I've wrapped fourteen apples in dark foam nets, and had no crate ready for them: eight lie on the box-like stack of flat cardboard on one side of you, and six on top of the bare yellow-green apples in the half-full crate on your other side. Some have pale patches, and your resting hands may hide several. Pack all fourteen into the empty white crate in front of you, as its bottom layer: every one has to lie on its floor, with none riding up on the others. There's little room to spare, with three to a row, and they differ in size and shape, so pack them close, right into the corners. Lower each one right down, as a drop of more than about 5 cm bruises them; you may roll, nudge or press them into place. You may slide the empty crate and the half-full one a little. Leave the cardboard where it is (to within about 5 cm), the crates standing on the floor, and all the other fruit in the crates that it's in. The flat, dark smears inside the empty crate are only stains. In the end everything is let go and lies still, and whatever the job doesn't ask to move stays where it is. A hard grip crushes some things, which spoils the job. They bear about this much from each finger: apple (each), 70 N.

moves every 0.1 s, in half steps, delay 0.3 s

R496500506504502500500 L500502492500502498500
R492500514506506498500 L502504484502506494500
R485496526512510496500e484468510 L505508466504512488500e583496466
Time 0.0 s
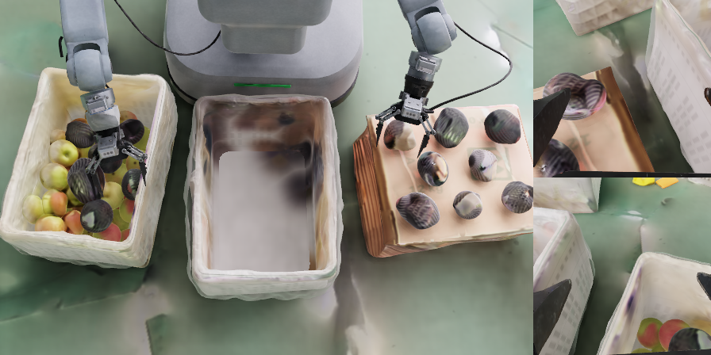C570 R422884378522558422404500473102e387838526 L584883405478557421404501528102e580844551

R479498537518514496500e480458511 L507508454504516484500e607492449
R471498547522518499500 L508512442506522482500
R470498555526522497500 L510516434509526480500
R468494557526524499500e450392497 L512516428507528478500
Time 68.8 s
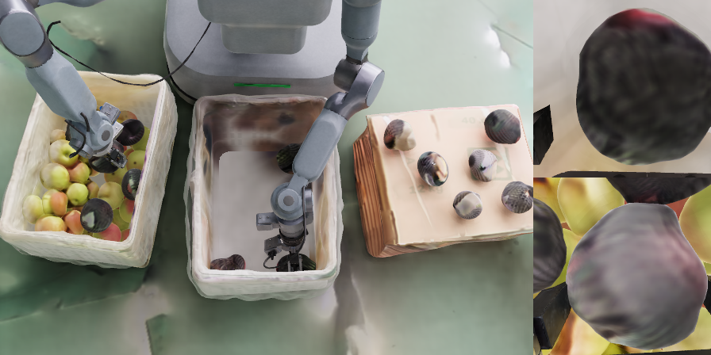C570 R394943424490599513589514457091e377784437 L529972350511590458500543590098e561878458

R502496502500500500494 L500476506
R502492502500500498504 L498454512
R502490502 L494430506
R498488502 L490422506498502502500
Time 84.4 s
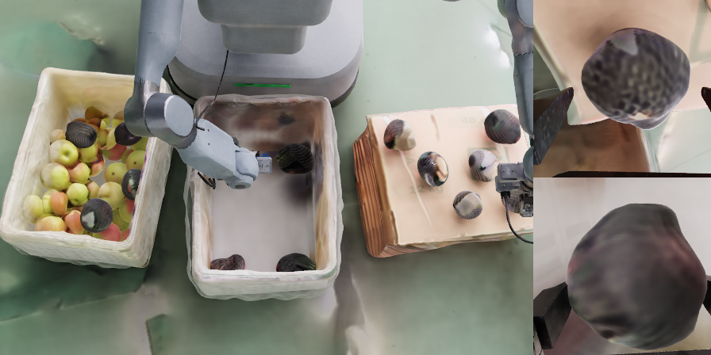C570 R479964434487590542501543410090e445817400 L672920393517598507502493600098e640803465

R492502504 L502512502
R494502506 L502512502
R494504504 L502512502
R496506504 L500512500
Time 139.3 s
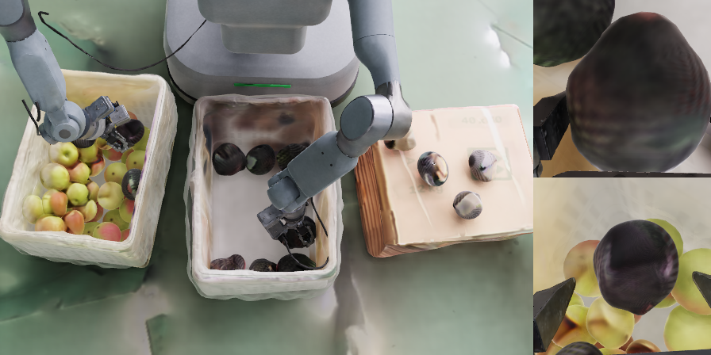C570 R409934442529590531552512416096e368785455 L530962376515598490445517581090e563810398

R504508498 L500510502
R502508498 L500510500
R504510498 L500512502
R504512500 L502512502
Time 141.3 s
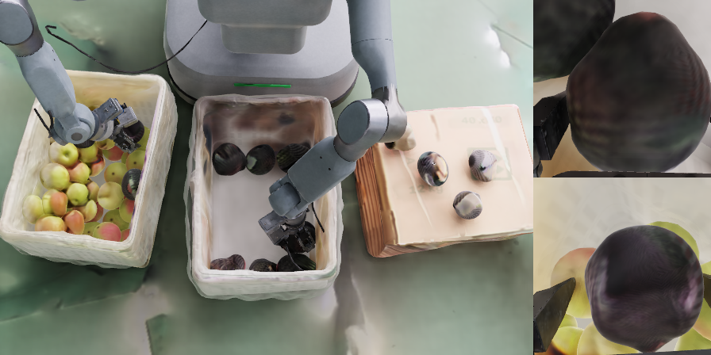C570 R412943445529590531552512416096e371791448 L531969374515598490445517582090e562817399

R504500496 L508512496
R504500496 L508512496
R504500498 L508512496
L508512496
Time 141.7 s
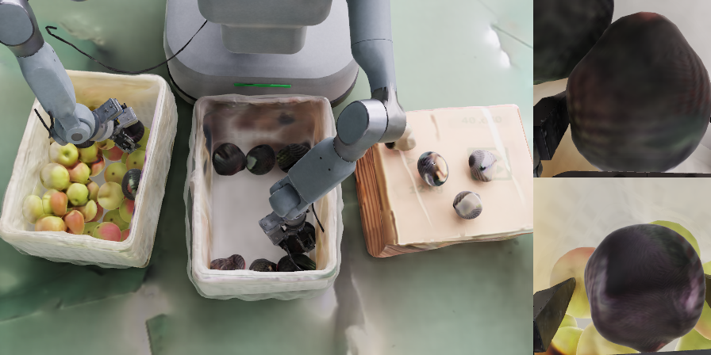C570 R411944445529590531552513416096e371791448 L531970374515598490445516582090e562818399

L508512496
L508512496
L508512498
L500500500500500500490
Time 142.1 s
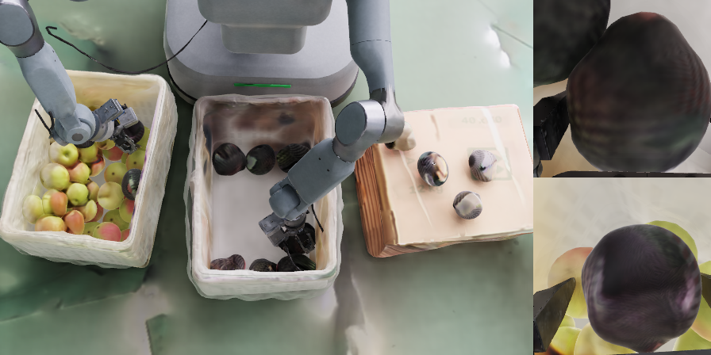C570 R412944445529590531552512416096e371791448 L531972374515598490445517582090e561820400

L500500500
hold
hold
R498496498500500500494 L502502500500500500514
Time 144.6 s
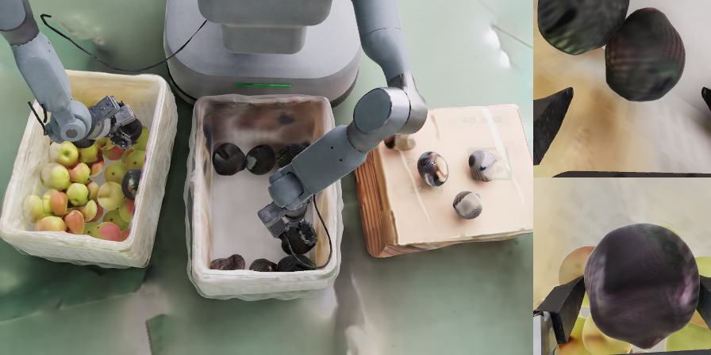C570 R410935444528591532552513416078e368787456 L530947374515598490444517581099e569799397

R532388485512508516500 L498392502
R530388485514506516500 L500396504
R522406489512506514500 L498426504
R512432490508502512500e504478492 L494456502e474442511
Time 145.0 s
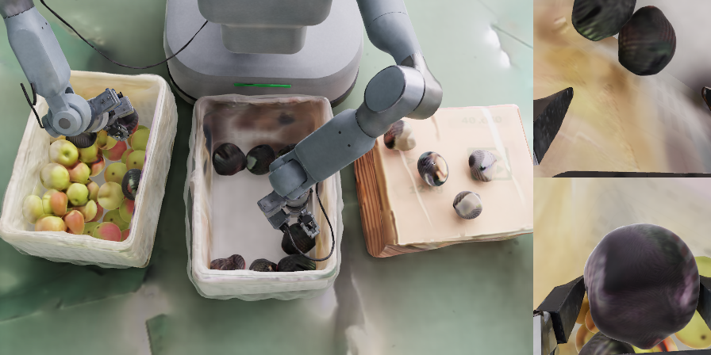C570 R412915443522590538547525415078e364785471 L530927374515598490444516581099e572782398

R508450496506502508500 L498476506e464452507
R506458496504502506500 L502480500
R506466496504502506500e513458476 L504486502
R504480498e515450468 L500492504
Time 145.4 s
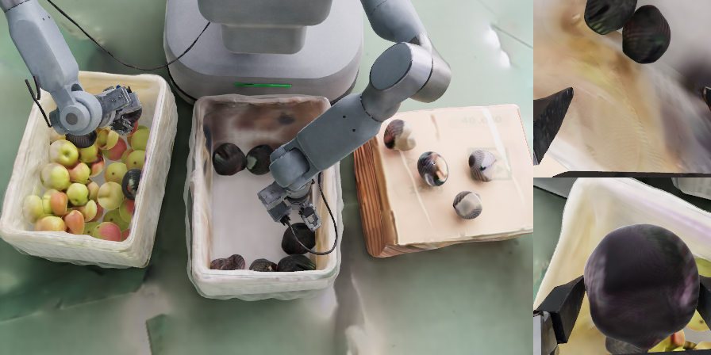C570 R416898441515588544541535416078e365781471 L529914374514599490444516581099e572770401

R494486502 L500496504e476480503
R498486504504500504500 L498498504e472480503
R502484502e519456472
R500484500504500504500e523448469
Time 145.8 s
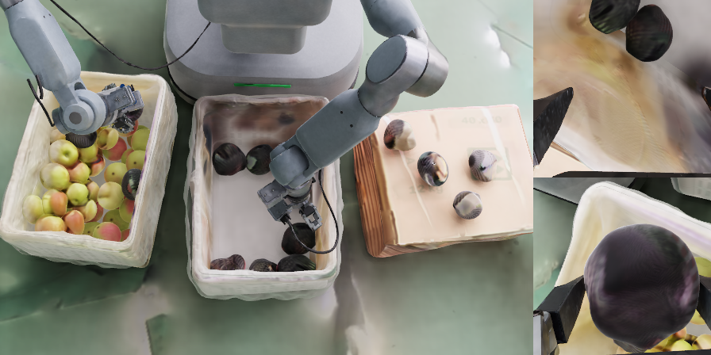C570 R417892440513588546538538416078e367774467 L530912374514598490444516581099e569766402

R496486504
R498488502
R498488502502502502500e521462479
R500490502e525454471 Le486492502
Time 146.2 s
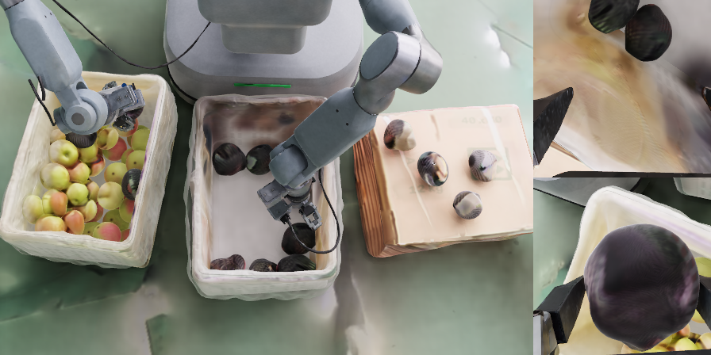C570 R418889440511587547537540416078e370768463 L530912374515598490444516581099e567764402

R492494502 Le488492502
R496498504
hold
hold
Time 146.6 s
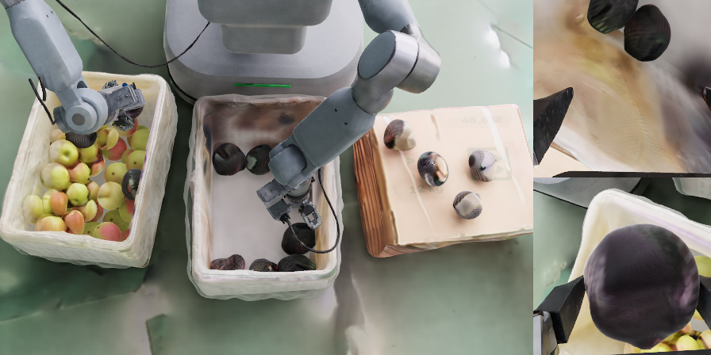C570 R418887440511587547536541416078e372762461 L529912374515598490445517582099e566763402

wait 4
R510498492500498502490 L500492494496496500500
R522498485 L500482490494492498500
R543496471494498502490 L499468480490488498500
R555494463492496502490e531476451 L497456472486484498500
R547494471494496500490e529476457 L497464476488488500500
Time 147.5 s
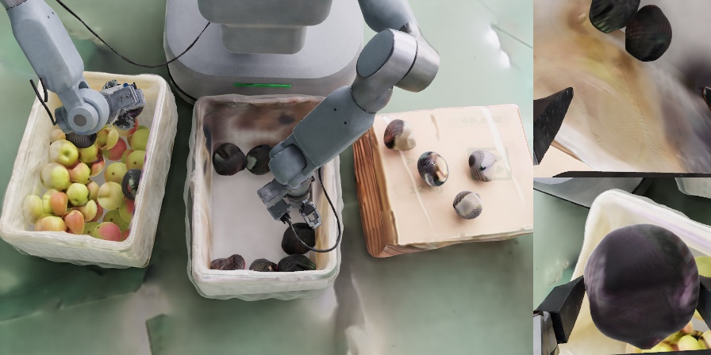C570 R419887440510587548536542417078e374761459 L530911374515598489443518580099e565762403

R545496471494496500490 L499468480490488500500e516490506
R555496467492496502490 L504466484490482500500e524492507
R565494460492494502490 L502460482488480502500
R545496473494496500490 L498472486490488502500
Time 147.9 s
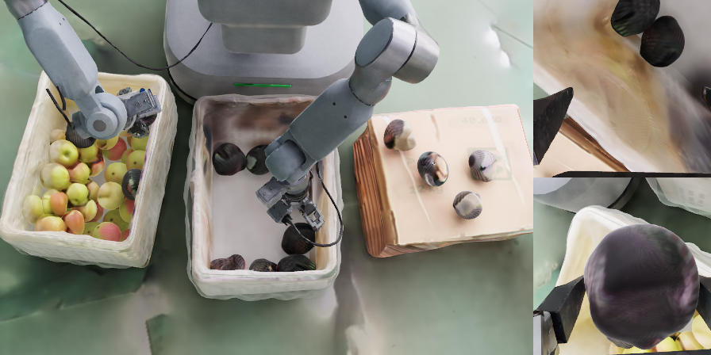C570 R428886433509589544537538415078e379757450 L530904370518597483435524572099e564757405

R545498473494496500490 L508480494494488502500
R555498469494496502490 L516482502496482504500e546504507
R567496464492494502490 L522478501494480506500e558508508
R545498473494498500490e517508472 L510488504498486506500
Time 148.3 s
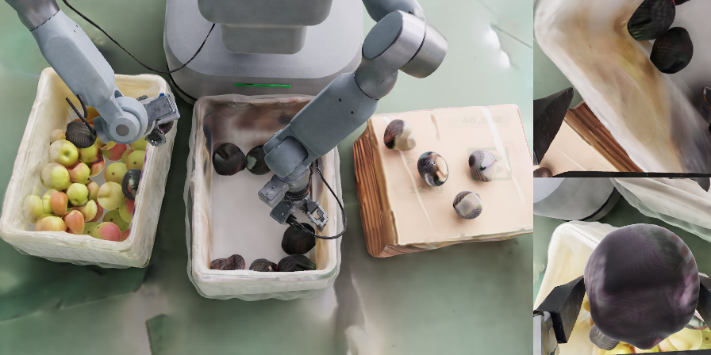C570 R438885427507591540539535415078e385755442 L531898367519596479427528562099e568755406

R547500477494498500490e515512472 L516494512500486506500
R559502476494498502490 L526494513500480508500
R573500472492494502490 L536494519500478508500e560508516
R549500479494496500490 L526496513500486504500e546512509
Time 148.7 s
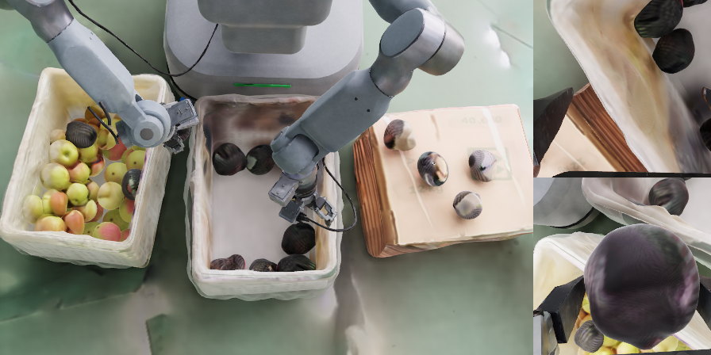C570 R449884421505593536540531414078e391754434 L534895368519596479419527552099e576755408

R549502481496496500490 L520500517502486506500
R561504480494498502490 L524498519502480506500
R575504476492496502490 L535496521502476506500
R550502483496496502490 L526496515502486504500e544510515
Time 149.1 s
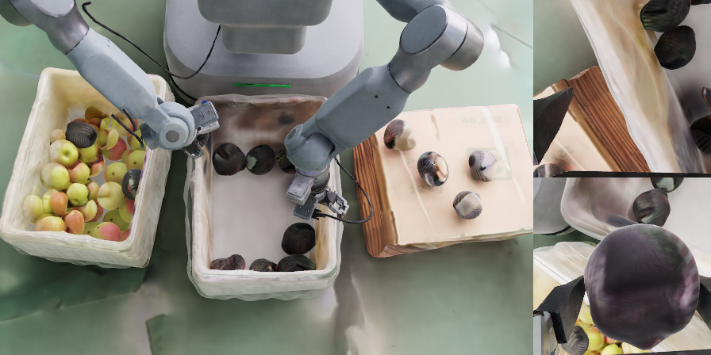C570 R460884417504594533542528414078e398754427 L540894371517597481412523541099e584756411

R549508481496496502490 L530498517502484506500e551514519
R559514478492496502490 L531498521502476508500
R565516478492494502490 L535496523502476508500
R550534483492496502490 L539494523502474508500e565520534
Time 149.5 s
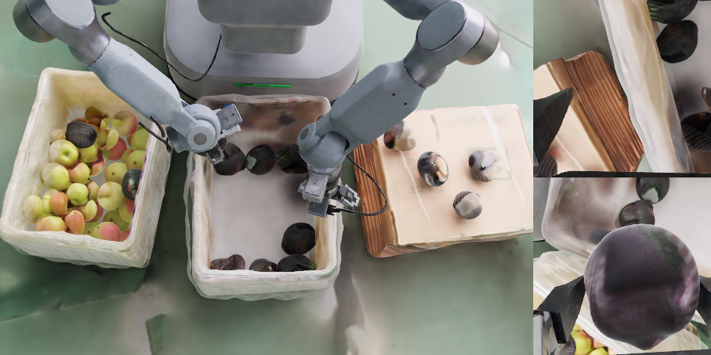C570 R471885413501595530544526414078e407755419 L545893374515598485406519529099e592756414

R538556485490496502490 L545496527504470508500e577530540
R524548495494496502490 L531498521504478506500
R510550498496496502490e539516477 L524498519504482506500
R500562494494496502490e535522477 L530496519502478506500
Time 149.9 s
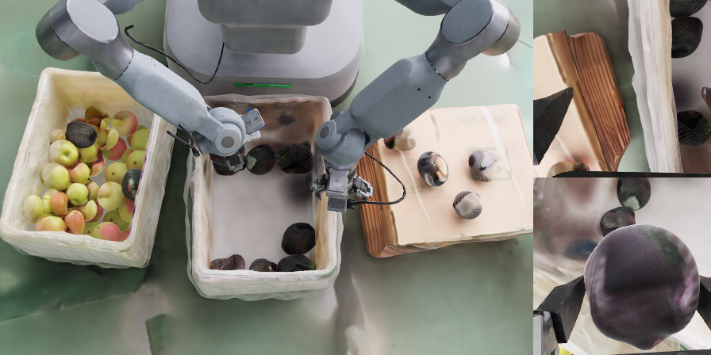C570 R482890409499597524546522414078e417758412 L553893379512599489401513511099e604759420

R490576502494496504490 L533498521502474506500
R494552502 L516500516502484504500e561576538
R494550502496498502490 L516500516504488506500
R494562496492498502490 L528498519504484506500
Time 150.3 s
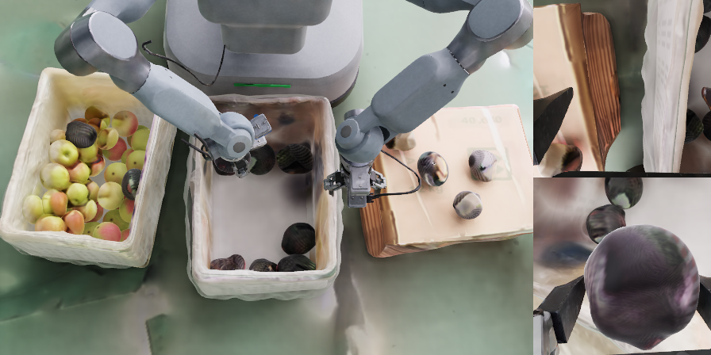C570 R484902409497598520548519415078e424763407 L560892382510599492401509496099e616767428

R490576506494496504490 L541500523504480504500
R492554506 L524500517502488504500e531538539
R494554502496498502490 L528502517502490504500
R494564496494498504490 L543502523502490502500
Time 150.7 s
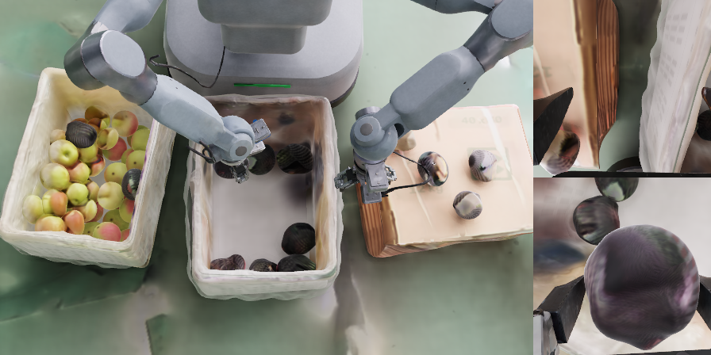C570 R483913409495599515550516415078e427770403 L566892386507600495402507484099e628780437

R490576504494496504490 L555504528502488502500
R494554500496496502490 L538502519500492502500
R492554502496498502490 L543504519500494500500
R494564498494496502490 L555506524502494500500
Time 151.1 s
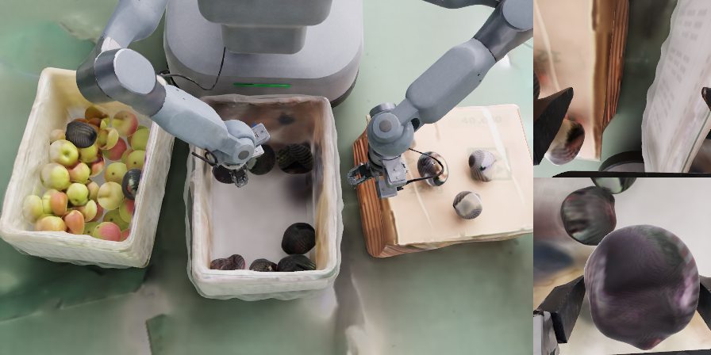C570 R482926409493599512551514415078e431779400 L573892390505600497403504476099e634786446

R490576504494496504490 L567508530502492502500
R492554502494498504490 L547506519
R494546500 L547506521500494500500
R494548498496498502490 L557506526500494500500
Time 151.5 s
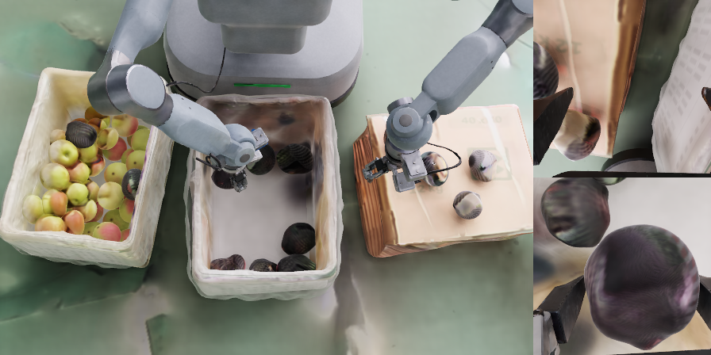C570 R480938409491599508553512416078e434788398 L583893395504600499404504471099e638788457

R494556498494496502490 L571508530502492500500
R496538500 L547506519
R496526500e496530502 L548508517500494500500
R498522498498500502490e494528504 L559514524500492502500
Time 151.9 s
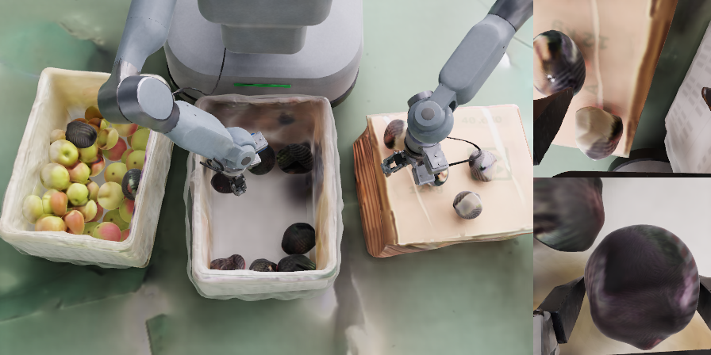C570 R479948409490599505554510417078e437797398 L593894400503600499405503468099e641791470

R498522500 L565516528500488502500
R500514500 L546510517500490500500
R500506496 L534510513500492500500
L534514513502492500500
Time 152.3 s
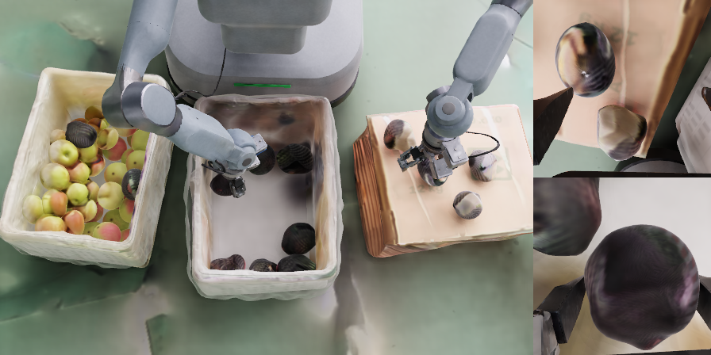C570 R478953410488599504555509417078e437803398 L604896405502600500407502463099e642795480

L534514515502492500500
L528512513500494500500
L524510511500494500500
L518508508
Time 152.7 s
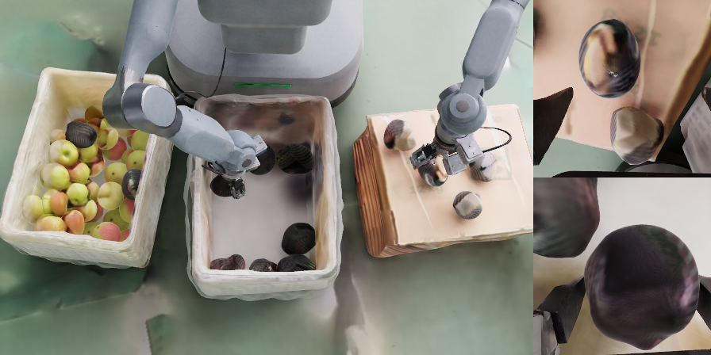C570 R478954409488599503555509417078e437804398 L610899408502600500409502458099e642797487

L514508506502496500500
L514508506
L514508506500494500500
L514508506500494500500
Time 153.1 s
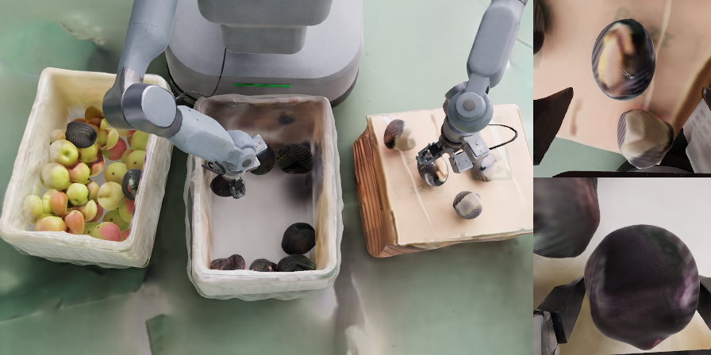C570 R478955409488599503555509417078e437804398 L614900409501600500411501455099e642798490

L514510506e500492502
L512508504e500490498
L508502502
L504500500
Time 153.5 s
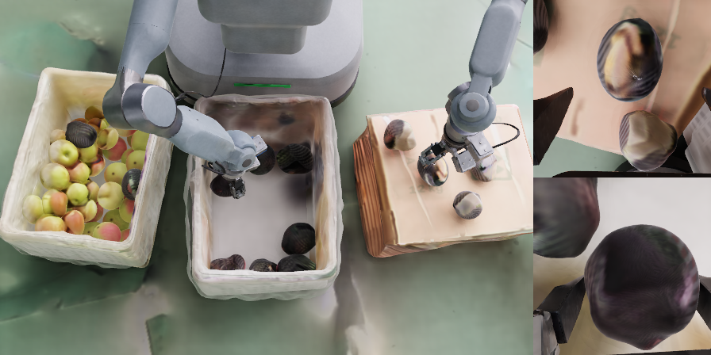C570 R478955409488599503555509417078e437804398 L616901410501600500412501453099e642798491

hold
hold
hold
hold
